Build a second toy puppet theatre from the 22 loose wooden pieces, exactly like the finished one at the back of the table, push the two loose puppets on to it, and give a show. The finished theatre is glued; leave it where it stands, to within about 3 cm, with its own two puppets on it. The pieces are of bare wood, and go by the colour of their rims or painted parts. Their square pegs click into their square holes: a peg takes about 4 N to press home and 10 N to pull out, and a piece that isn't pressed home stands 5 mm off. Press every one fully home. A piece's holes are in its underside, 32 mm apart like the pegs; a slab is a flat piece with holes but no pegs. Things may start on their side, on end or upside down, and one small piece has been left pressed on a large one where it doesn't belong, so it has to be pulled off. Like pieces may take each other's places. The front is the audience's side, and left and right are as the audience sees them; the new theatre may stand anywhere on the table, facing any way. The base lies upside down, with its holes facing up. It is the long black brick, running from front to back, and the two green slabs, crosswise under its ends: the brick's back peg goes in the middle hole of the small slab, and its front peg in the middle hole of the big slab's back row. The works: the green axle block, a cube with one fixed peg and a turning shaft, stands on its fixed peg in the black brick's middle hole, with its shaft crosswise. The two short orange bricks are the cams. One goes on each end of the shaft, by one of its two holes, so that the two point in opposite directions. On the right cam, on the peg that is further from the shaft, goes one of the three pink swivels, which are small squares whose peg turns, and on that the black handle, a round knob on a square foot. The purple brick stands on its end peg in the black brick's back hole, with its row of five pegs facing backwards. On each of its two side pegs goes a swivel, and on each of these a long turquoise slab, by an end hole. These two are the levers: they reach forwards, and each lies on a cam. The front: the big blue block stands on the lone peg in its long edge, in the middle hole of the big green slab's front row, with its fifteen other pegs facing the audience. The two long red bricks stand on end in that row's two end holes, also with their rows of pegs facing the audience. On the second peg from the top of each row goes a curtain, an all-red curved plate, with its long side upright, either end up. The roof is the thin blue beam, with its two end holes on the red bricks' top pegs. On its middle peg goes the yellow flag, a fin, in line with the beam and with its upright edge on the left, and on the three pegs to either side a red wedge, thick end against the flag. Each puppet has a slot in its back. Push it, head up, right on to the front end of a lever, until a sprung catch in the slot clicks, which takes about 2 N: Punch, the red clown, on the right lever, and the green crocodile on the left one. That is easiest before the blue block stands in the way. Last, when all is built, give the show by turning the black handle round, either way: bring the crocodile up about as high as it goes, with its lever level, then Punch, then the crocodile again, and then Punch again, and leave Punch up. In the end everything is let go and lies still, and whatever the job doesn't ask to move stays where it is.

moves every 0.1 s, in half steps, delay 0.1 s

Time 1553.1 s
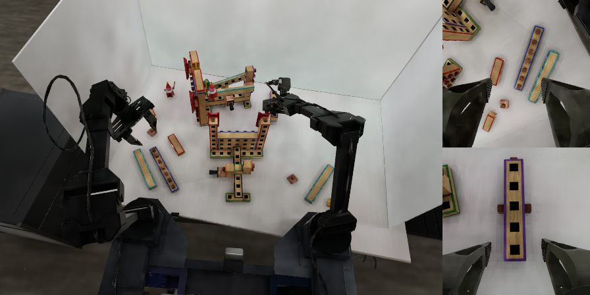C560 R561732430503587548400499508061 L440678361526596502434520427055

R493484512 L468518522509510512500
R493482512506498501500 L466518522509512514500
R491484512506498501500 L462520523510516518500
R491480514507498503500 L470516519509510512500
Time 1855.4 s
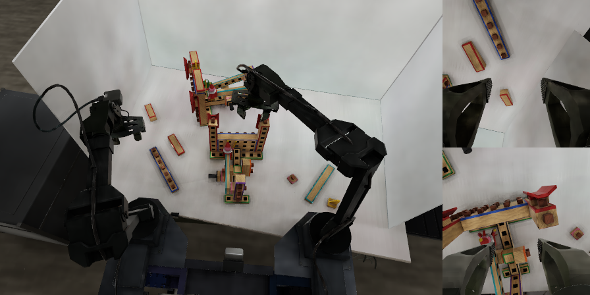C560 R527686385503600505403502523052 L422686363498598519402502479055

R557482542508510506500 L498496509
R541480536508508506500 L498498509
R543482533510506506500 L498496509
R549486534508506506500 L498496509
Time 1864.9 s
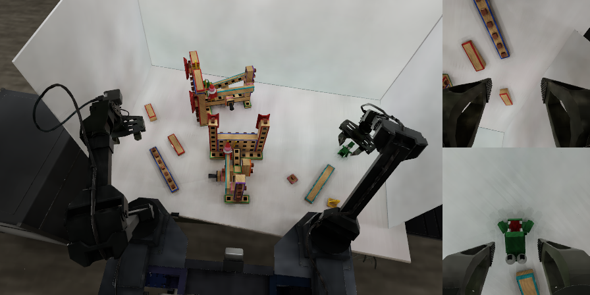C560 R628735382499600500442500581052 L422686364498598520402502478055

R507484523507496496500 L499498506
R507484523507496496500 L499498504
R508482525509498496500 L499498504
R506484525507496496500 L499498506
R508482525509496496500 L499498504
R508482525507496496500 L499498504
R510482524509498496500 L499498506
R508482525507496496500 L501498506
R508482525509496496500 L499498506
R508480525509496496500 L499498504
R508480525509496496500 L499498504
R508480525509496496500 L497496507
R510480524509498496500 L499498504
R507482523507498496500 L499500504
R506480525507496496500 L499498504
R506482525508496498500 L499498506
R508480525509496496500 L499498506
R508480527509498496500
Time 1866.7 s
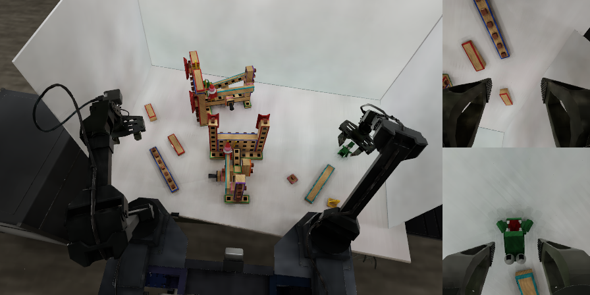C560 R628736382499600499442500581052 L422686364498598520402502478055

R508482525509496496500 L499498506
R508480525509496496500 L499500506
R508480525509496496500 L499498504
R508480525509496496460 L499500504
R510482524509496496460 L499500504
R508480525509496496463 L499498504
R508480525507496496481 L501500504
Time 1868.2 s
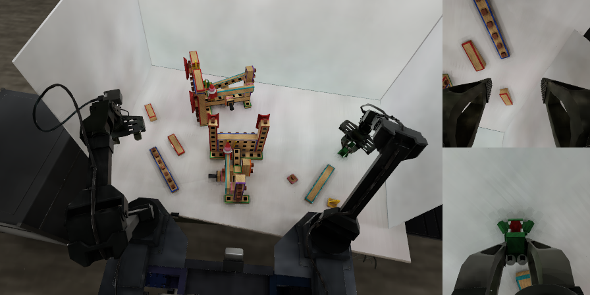C560 R628736382499600500442500581020 L422686364498598520402502478055

R508482525509496496490 L499498506
R508480527509496496490 L501498506
R507480523507496496490 L501500504
R507482523507496496490 L499500504
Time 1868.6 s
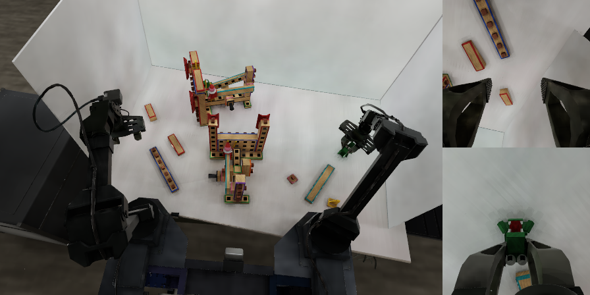C560 R628736382499600500442500581020 L422686364498598520402502478055

R507480523507496496490 L499500504
R508482525509498496490 L499498504
R508482525509496496490 L499498504
R508480525509496496490 L499498504
R508480525509496496490 L499500504
R507480523507496496490 L501498506
R508480525509496496490 L499498506
R508480525509496496490 L499498504
R510480526509496496490 L499498506
R507480523507496496490 L499498506
R510480524507496496490 L499498504
R508480525509496496490 L499498504
R508480525509498496490 L499498504
R510478526509496496490 L499498506
R508482525509496496490 L499500504
R511458528509496496490 L499498504
R514434534511496495490 L499498504
R500410551514488491490 L499496506
R486392573517480486490 L499498504
R469402587519472483490 L499498504
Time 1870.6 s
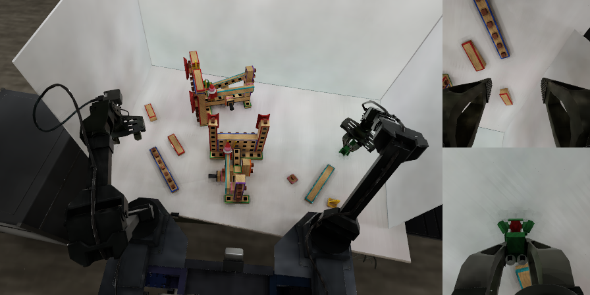C560 R628730383499600499441500580020 L422686364498598520402502478055

R455418597519466483490 L499498506
R455428597521468483490 L499498504
R452428593521468483490 L499498504
R449428590521468483490 L499500504
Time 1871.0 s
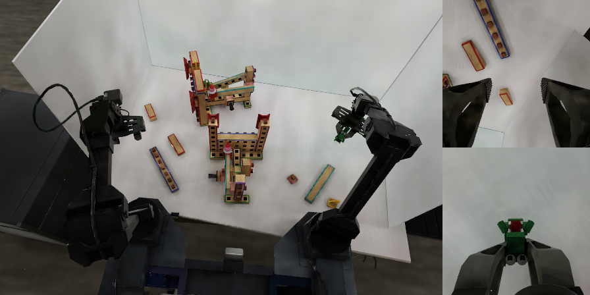C560 R620723393506600503428502570020 L422686364498598520402502478055

R443426589521468485490 L497498505
R461436571518478490490
R459432569520478489490 L499500504
R453430573522474487490 L499498504
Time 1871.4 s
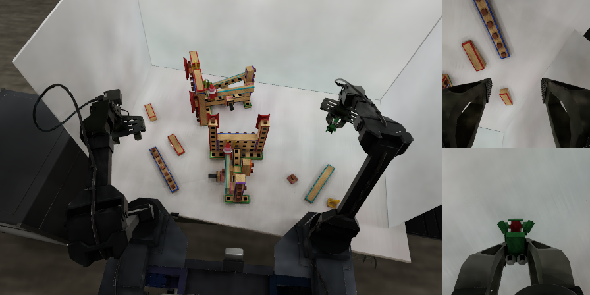C560 R612719401511599507419505559020 L422686364498598520402502478055

R439424582524470486490 L499498506
R447430570520476489490 L499498504
R446428566522476491490 L499498504
R441426565522476491490 L499498504
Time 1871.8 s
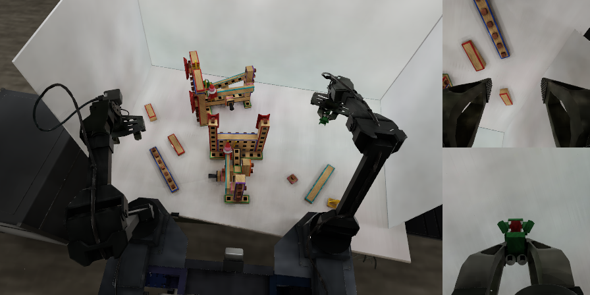C560 R604715408515598512413507549020 L422686364498598520402502478055

R430420572524472488490 L499498504
R441426563521476491490
R439426557521478493490
R436424558523476493490
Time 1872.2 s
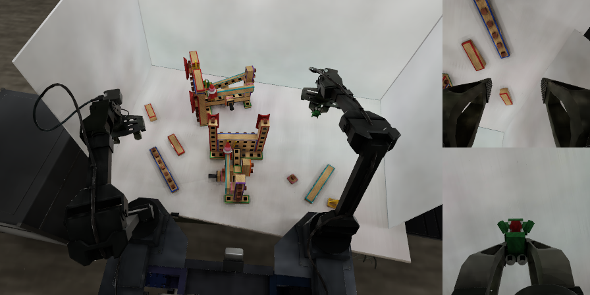C560 R596711414518597518408510539020 L422686364498598520402502478055

R422420561524472490490
R435426554521478493490
R434422550523478495490
R429422549523478495490
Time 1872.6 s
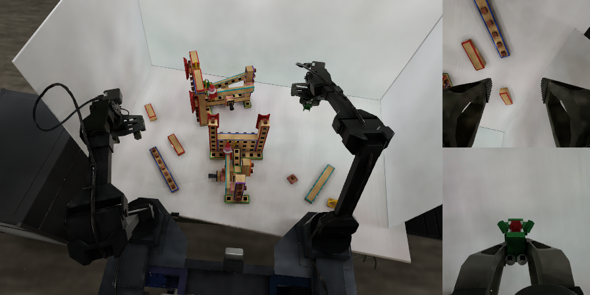C560 R586706418520595524405512529020 L422686364497598520402502478055

R420416552525474492490
R431422547524478496490
R428422542522478497490
R426418542523478495490
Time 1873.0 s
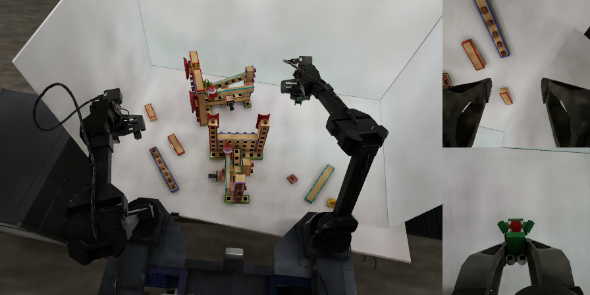C560 R577702422520593530403515520020 L422686364497598520402502478055

R413410543523476495490
R424424534520478497490
R425422532522478499490
R422422528522478497490
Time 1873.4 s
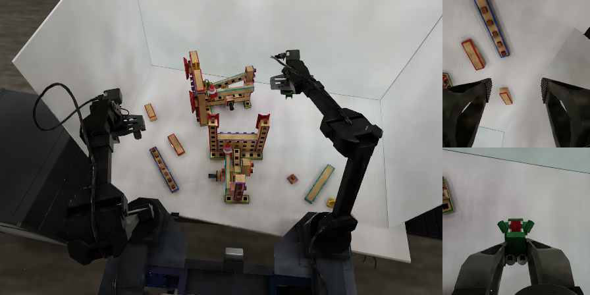C560 R566697425520591537402517511020 L422686364497598520402502478055

R413412531524476496490
R422420526522480499490
R421422523522480499490
R421420521522480499490
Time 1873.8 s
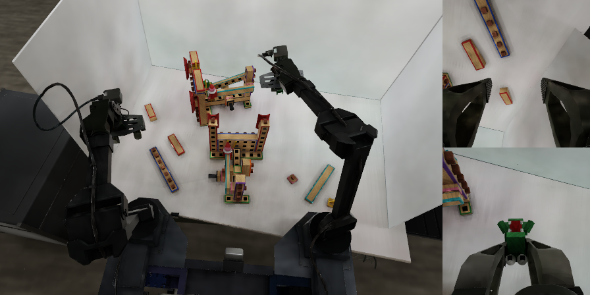C560 R556693426519588543402520502020 L422686364497598520402502478055

R406410520525476500490
R426422517521480501490
R423424514521480501490
R416416511523478501490
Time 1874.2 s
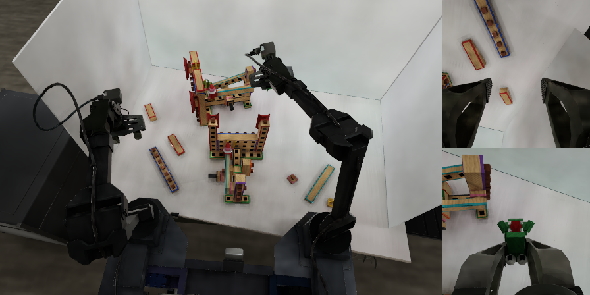C560 R546688427517586549403522494020 L422686364497598520402502478055

R404410510525476500490
R419420506521480501490
R421418504521480503490
R420416502521480503490
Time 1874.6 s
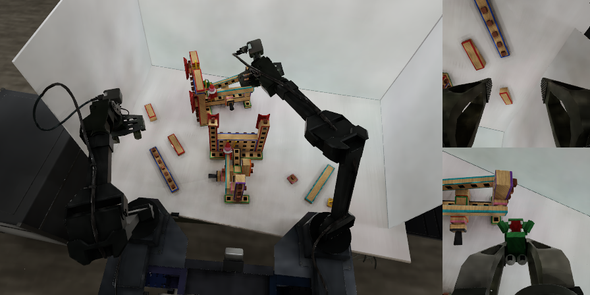C560 R535683427514583555404525487020 L422686364497598520402502478055

R407410499523478503490
R423418497519482504490
R425416495519482504490
R422414493521480503490
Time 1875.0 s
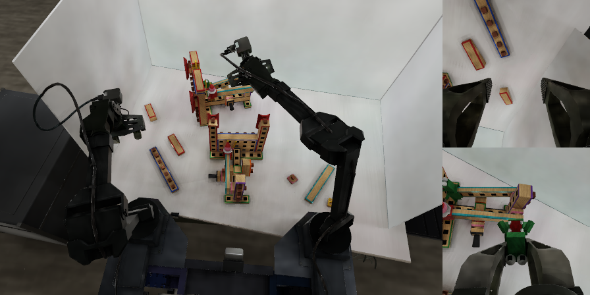C560 R525678425510580560406527480020 L422686364497598520402502478055

R409410488523478503490
R424422491519482504490
R423418485520480506490
R423416485522480505490
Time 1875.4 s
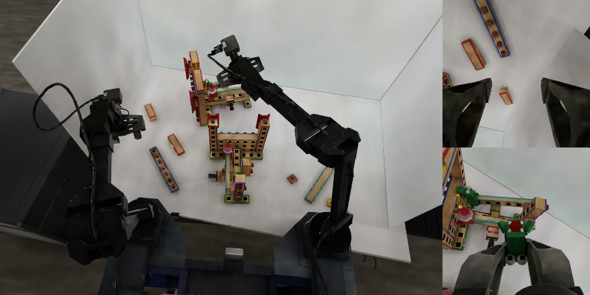C560 R515673423506576565408530474020 L422686364497598520402502478055

R413410479522478505490
R427416484520482506490
R429420479518482506490
R425416476520482506490
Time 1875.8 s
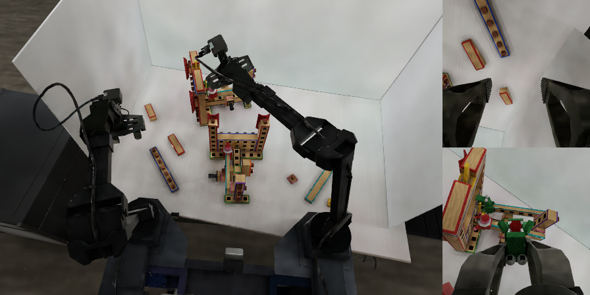C560 R505668420501573569411532468020 L422686364497598520402502478055

R417410470522480507490
R428424474518482506490
R430424471516482509490
R427424468516482509490
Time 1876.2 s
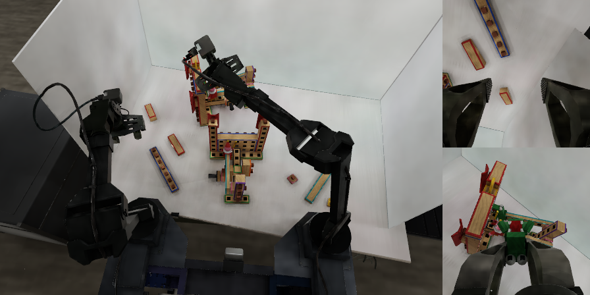C560 R496663416496569572414534463020 L422686364497598520402502478055

R419420461518480508490
R433430468516484507490
R429440461512484507490
R424448456510484508490
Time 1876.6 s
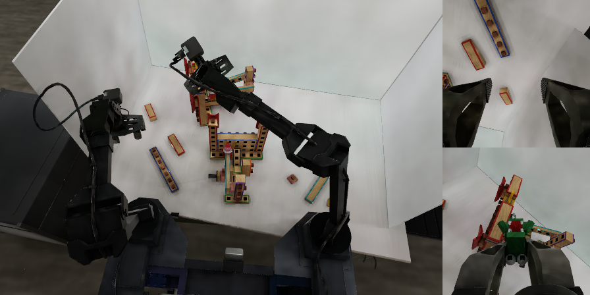C560 R486659411490566574416535458020 L422686364497598520402502478055

R418446449511482510490
R432446456509484510490
R441470460502488510490
R443488460496492511490
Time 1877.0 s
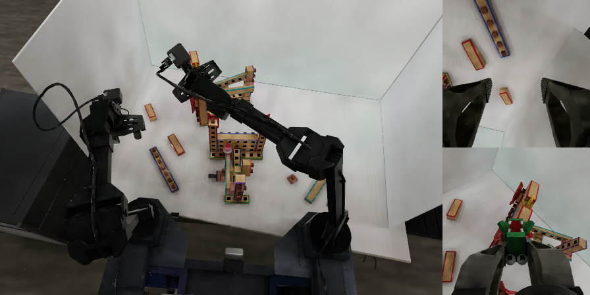C560 R477659404486566574419535453020 L422686364497598520402502478055

R438504453490492511490
R445486459496492509490
R457494467492494510490
R460508468488498511490
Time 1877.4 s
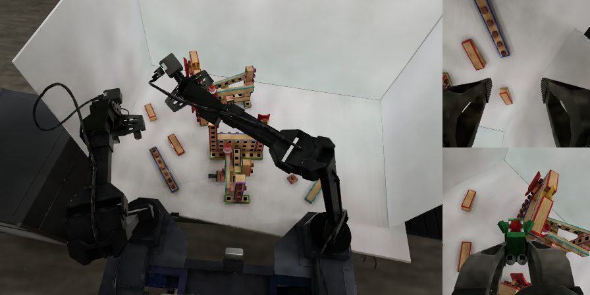C560 R471666398484572568420531449020 L422686364497598520402502478055

R464526467482500510490
R467500475492498508490
R468504470490498509490
R468512468486500509490
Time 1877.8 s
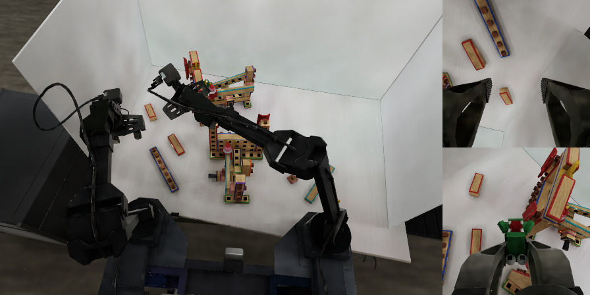C560 R469677394487580559419525448020 L422686364497598520402502478055

R467526465481500508490
R471506474488498509490
R474506475488500509490
R475514473486502509490
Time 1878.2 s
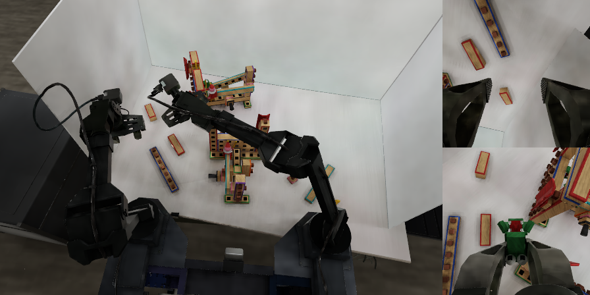C560 R468687390489587548417519447020 L422686364497598520402502478055

R474532467479504507490
R478508476487502507490
R478512474487502507490
R480514474483504508490
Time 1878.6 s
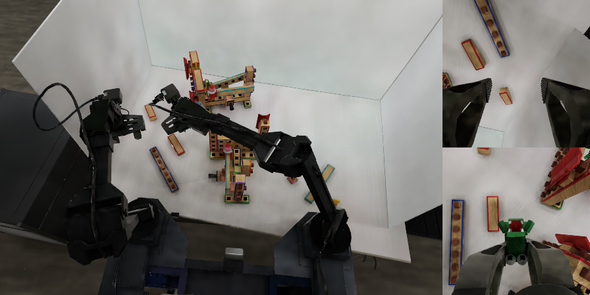C560 R467697385492593537415513449020 L422686364497598520402502478055

R481526470479506507490
R482532465477506505490
R484532465477506505490
R484526469479506507490
